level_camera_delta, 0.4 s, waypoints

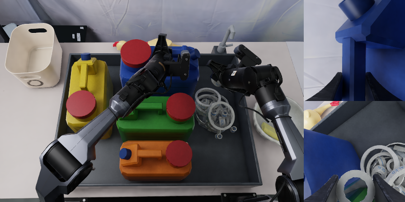R 232 669 397, -15 86 49, 81 39 -44, 39. L 60 627 464, 32 52 79, 0 84 -55, 25. Camera 920, 1 91 42, 100 -1 0

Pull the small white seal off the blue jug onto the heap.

R529580439493488475461 L499500500500500500475
